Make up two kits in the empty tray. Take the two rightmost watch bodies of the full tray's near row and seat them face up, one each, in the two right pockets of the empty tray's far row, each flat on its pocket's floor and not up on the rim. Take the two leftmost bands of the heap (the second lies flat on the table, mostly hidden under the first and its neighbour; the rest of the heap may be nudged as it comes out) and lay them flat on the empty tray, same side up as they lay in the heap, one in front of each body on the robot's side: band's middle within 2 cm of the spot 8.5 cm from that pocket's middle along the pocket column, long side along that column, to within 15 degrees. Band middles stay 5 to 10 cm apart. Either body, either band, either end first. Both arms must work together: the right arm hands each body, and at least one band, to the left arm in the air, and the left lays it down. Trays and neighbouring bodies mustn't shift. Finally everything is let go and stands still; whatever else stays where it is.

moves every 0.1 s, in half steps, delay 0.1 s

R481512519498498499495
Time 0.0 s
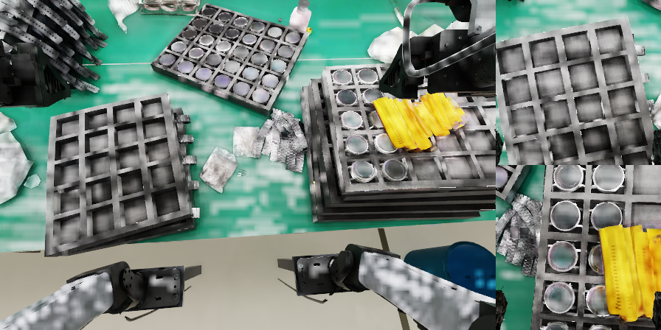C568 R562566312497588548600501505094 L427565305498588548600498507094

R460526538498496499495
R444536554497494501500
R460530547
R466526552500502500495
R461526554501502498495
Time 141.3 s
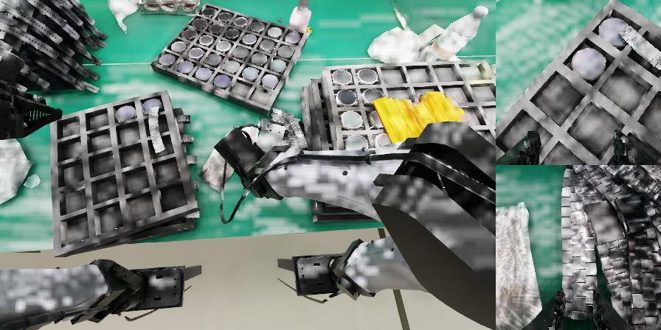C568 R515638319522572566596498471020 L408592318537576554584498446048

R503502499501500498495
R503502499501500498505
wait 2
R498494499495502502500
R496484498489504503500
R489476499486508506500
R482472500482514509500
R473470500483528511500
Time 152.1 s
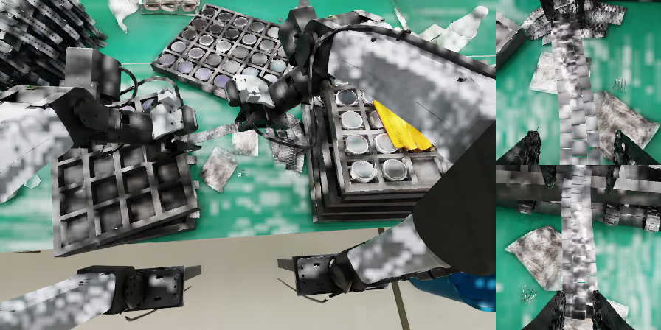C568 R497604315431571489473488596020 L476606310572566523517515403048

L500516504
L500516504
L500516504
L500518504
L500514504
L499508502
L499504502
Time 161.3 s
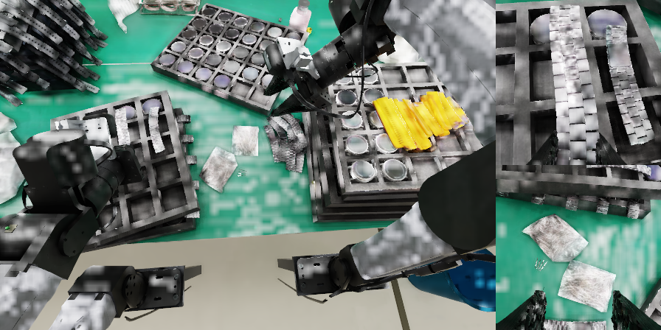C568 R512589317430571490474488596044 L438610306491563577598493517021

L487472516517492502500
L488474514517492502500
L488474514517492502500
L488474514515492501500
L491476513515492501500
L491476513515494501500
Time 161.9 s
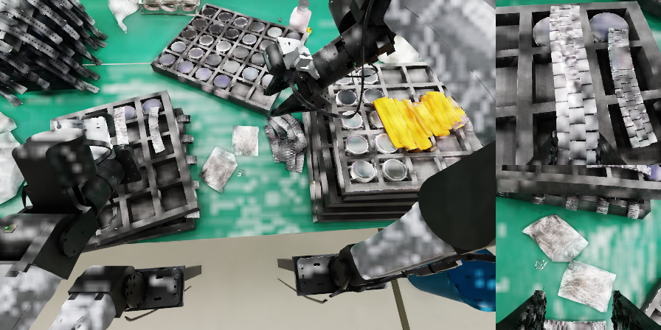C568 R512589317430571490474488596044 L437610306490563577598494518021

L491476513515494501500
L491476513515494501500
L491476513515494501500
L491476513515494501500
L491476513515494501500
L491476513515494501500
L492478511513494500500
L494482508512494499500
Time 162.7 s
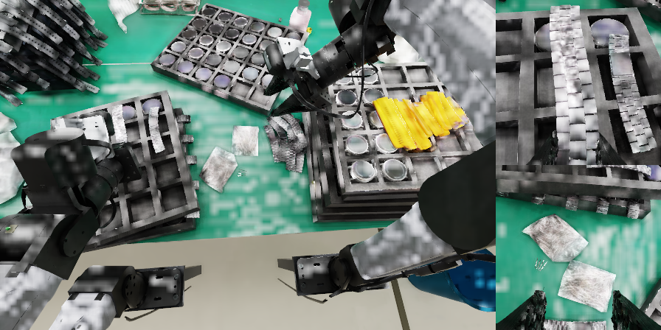C568 R512589317430571490474488596044 L437609307489560579598493519021

L495488506507496499500
L496494503
L498496504
hold
hold
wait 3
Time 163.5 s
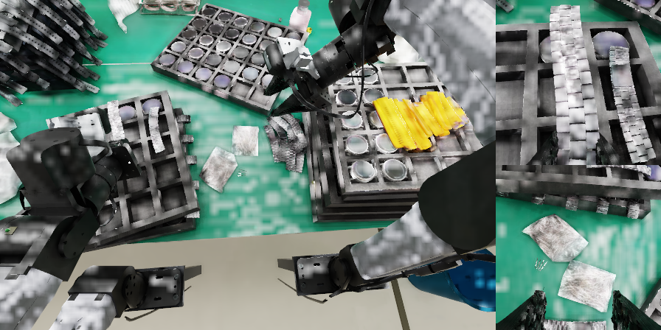C568 R512589317430571490474488596044 L436607308488558581598493520021

hold
hold
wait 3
L498518499493500501500
L496536498486500502500
L496534498486500502500
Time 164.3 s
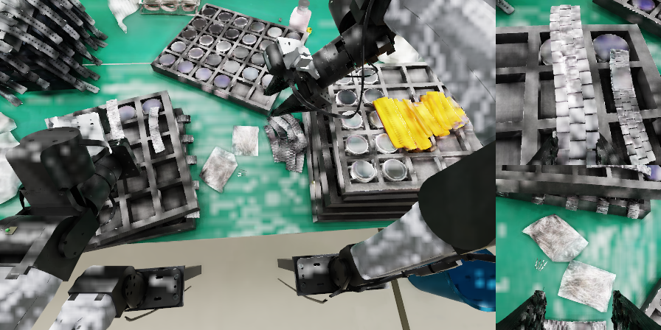C568 R512589317430571490474488596044 L436607308487558581598493521021

L496536498486502502500
L496536498486502502500
L495534497486502502500
L498524499490502502500
L499520497490504502500
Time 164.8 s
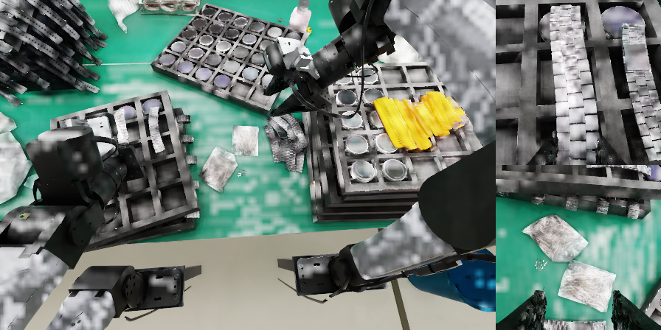C568 R512589317430571490474488596044 L436615308487566574597495522021

L501520498490504502500
L501524498490504502500
L501524498487504502500
L501524498489504503500
L501520498490504502500
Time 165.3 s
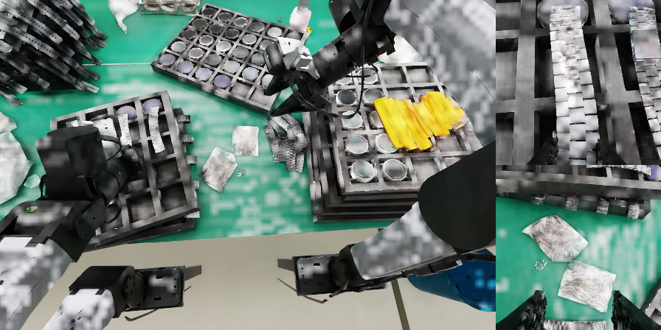C568 R512589317430571490474488596044 L436618307487570571597496523021

L501512498495504502500
L501506498496504503500
L501504498496504503500
L501506498496504503500
L501506498496504503500
L501506498496504503500
L502506496495504502500
L500506496495504502500
L500506496495504502500
L500506496496504503500
L502506496495504502500
L502506496495504502500
L502506496495504502500
L500506496496504503500
L502506496496504503500
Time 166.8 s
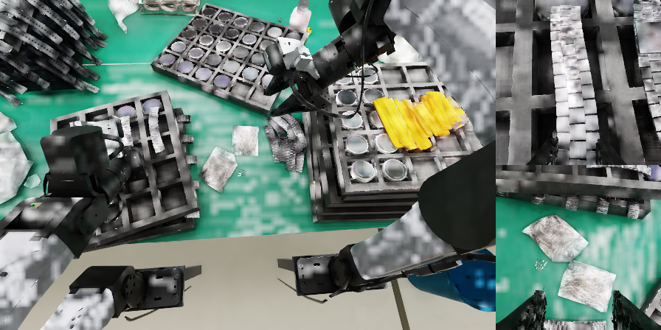C568 R512589317430571490474488596044 L436619307487570570597496522021

L502504496
L502504496
L500506496
L500504496
L502504496
L502506496
L500504496
L502504496
L502504496
L500504496
L500508496
L500512496493502501500
L500510496493502501514
L500510496495502502511
L502504496496502500507
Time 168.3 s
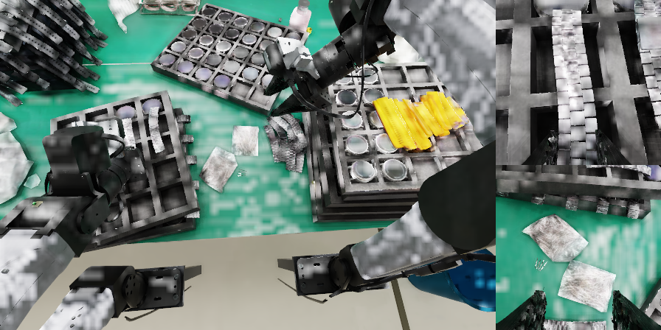C568 R512589317430571490474488596044 L436620307487571569598497522033

L502504496
L502504496
L502504496
L501474498509502500500
L501444498522502500500
L500418500525502500500
L500408500523502499500
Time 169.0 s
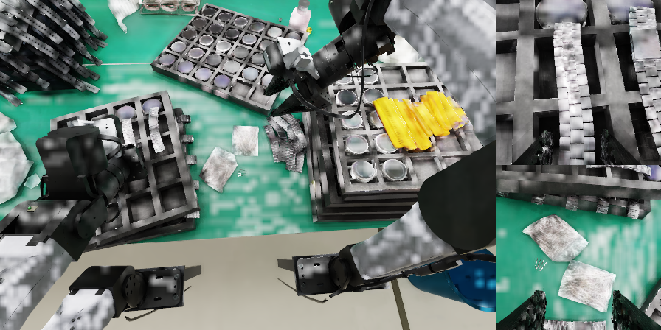C568 R512589317430571490474488596044 L436613308487564576598495522032

L499418502496500498507
L498418504479498498507
L498420504463496497510
L497440494452494497506
L498484478456496497500
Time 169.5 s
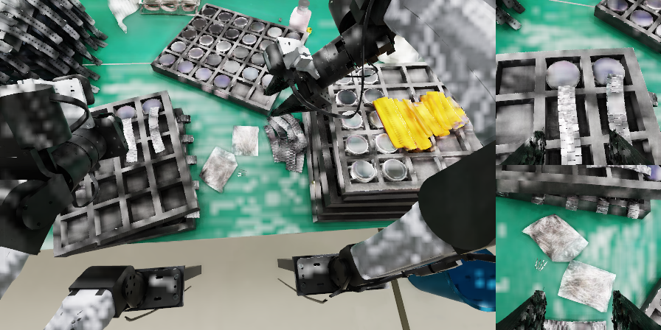C568 R512589317430571490474488596044 L435593314486566574597496522044

L497512467465496498500
L498522461477496497500
L499512472486496497500
L500502482492496498500
L500498487495496497500
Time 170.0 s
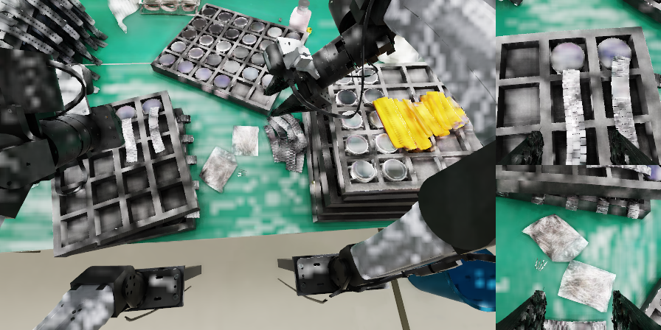C568 R512589317430571490474488596044 L435595311486575565597498523044

L499496488495496497500
L499496488496496498500
L499496488
L499496488
L498494490
L498496490
L498496490
L498496490
L499496488
L499496488
L498494490
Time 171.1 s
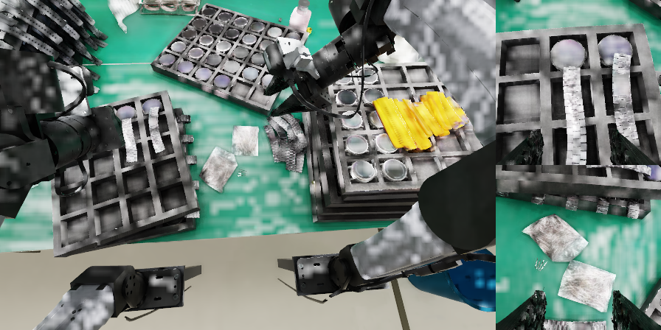C568 R512589317430571490474488596044 L435595310486576564597498524044

L497494492
L499492493
L499492493
L499492493
L497492492
L499492493
L499492493
L499492493
R479518489498498499500 L488476494496494498500
R457536480496498498500 L479462493492492498500
R441552474495498497500 L474450498492490498500
R429554472496498498500 L472458497488490496500
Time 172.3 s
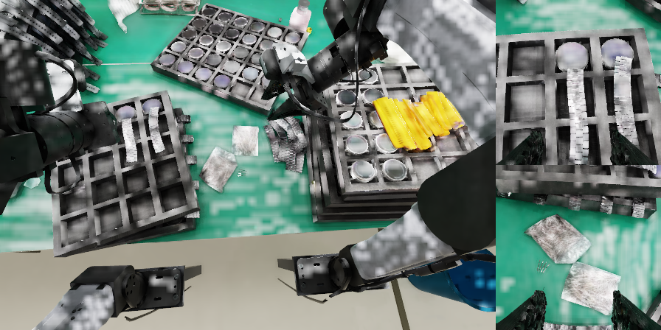C568 R508594315431571485472494596044 L432589311484575564596498527044

R428546478503500499500 L475468492484492496500
R431540484505502498500 L477472488482492495500
R431538484507502499500 L489484487485496494500
R429536485509502500500 L498500486488500494500
R433540485509502500500 L505512487489502494500
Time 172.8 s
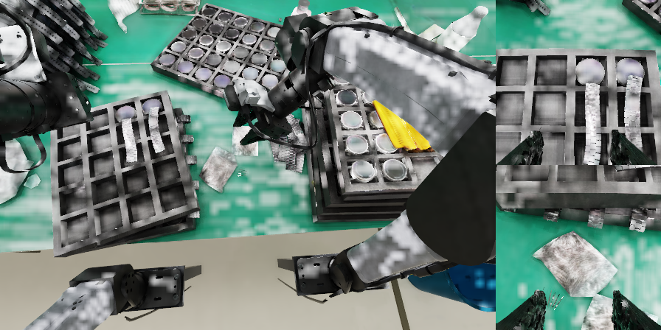C568 R495606308433571478469501595044 L428581311480578560594499533044

R430540486509502500500 L506512489491502495500
R431542489507502499500 L505510494494502495500
R433542490507502499500 L506508497494502495500
R450536496504504500500 L506508497494502495500
R458540498 L506506497494502495500
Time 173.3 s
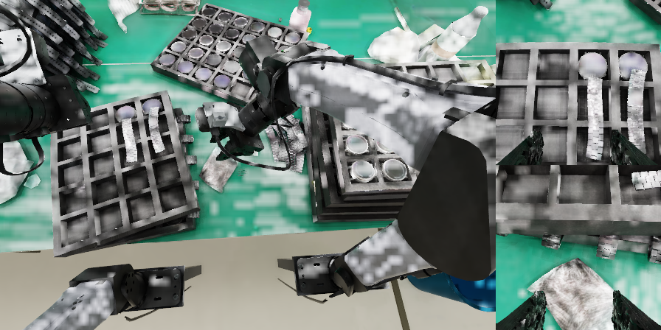C568 R483613303433571477467501595044 L428582310480579558594500533044

R463540501 L505506498496502495500
R463538497504502497500 L505504498496502495500
R466534496 L505504498497502494500
R471530499 L505502498498502495500
R478528500504502497500 L505504498497502494500
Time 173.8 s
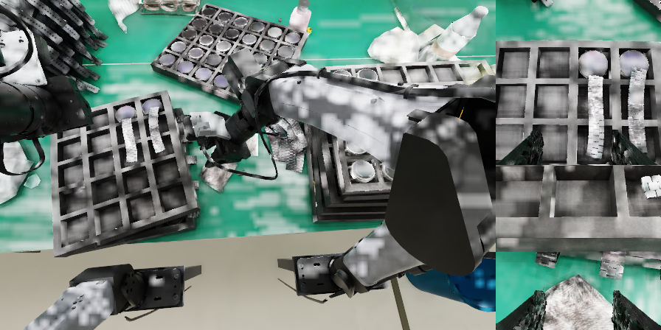C568 R478618301434571476468503595044 L428583310480579557594500533044

R479528498 L505504498497502494500
R479528496 L505504498497502494500
R479528496 L507502499497504496500
R481526497 L507502499497504496500
R487522500 L505502498
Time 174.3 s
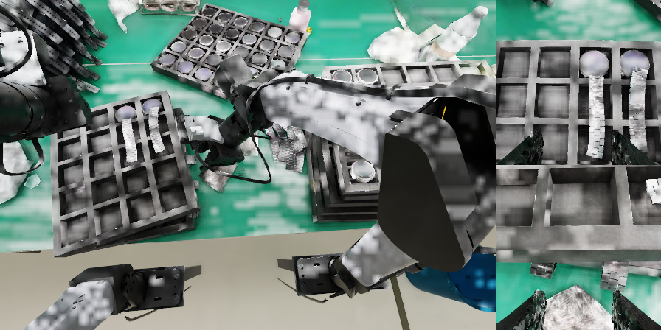C568 R475620301434571476469503595044 L427583310480580557594500533044

R491518500 L505502498
R493516501 L505502498
R494516499 L505502498
R494516499 L505502498
R495516497 L504502500
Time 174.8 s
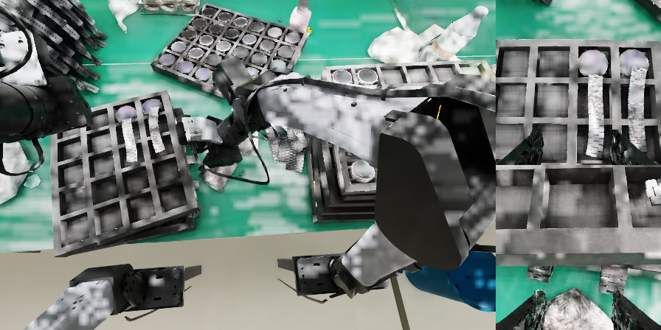C568 R474620301434571476469503595044 L428583310481580557594499533044

R495516497
R495516497
R494514499
R494514499
R494512499
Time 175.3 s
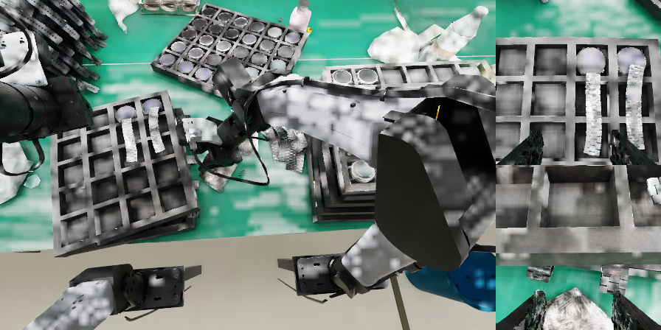C568 R474621301434571476469503595044 L428583310482580557595498532044

R496510500
R496510500
R496510500
R496510500
R496510498
R496510498
R498508499
